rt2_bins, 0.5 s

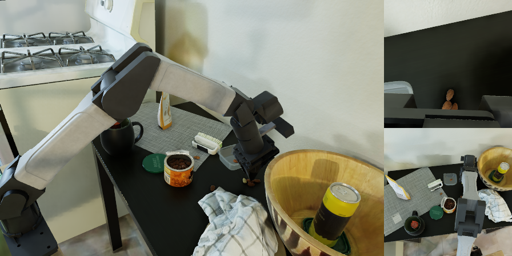R 504 -223 39, 46 -21 -86, -41 -91 0, 29. Camera 1 -464 503, 62 59 -52, 71 -70 6

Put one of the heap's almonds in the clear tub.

0 146 119 123 122 118 129 155
